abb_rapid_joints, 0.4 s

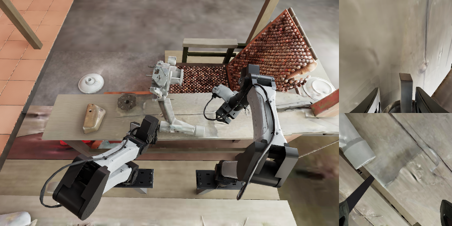R joints -9 78 72 -77 -13 -58, 249 -201 182, 16 20 -97, 77 -64 -1, 88. L joints -28 60 11 1 -9 -106, 236 104 30, 65 -17 -74, 74 -9 67, 35. Camera -123 33 845, 48 0 -88, 2 -100 1
T_ROB_R: MoveAbsJ [-9.0,78.2,71.9,-76.5,-12.8,-58.4], vmax, fine, tool0;
T_ROB_R: g_MoveTo 87.6;
T_ROB_L: MoveAbsJ [-28.4,59.7,11.0,0.5,-9.2,-106.0], vmax, fine, tool0;
T_ROB_L: g_MoveTo 34.7;

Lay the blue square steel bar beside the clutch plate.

T_ROB_R: g_MoveTo 88.4;
T_ROB_L: MoveAbsJ [-27.4,59.8,10.8,2.7,-8.4,-104.9], vmax, fine, tool0;
T_ROB_L: g_MoveTo 34.2;
